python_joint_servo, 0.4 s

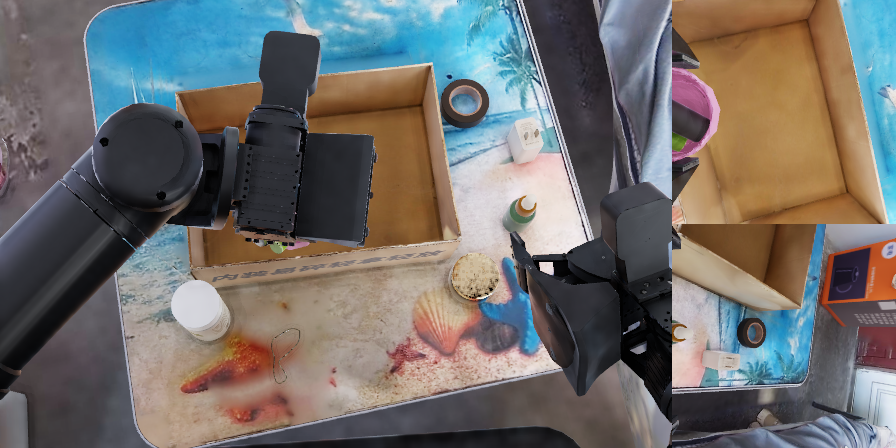R joints 37 -14 0 -135 -12 43 -2, 362 -235 158, 81 10 -58, 15 -99 4, 105. L joints -48 24 -66 -86 126 54 78, 421 29 159, 18 -6 -98, -32 -95 0, 68. Camera 164 36 985, 27 -6 -96, -20 -98 0
right.servo_j([0.647, -0.248, -0.007, -2.354, -0.201, 0.756, -0.028])
right.gripper.move(0.105)
left.servo_j([-0.830, 0.416, -1.148, -1.499, 2.199, 0.936, 1.354])
left.gripper.move(0.068)

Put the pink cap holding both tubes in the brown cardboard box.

left.servo_j([-0.785, 0.347, -1.160, -1.233, 2.010, 0.778, 1.164])
left.gripper.move(0.026)
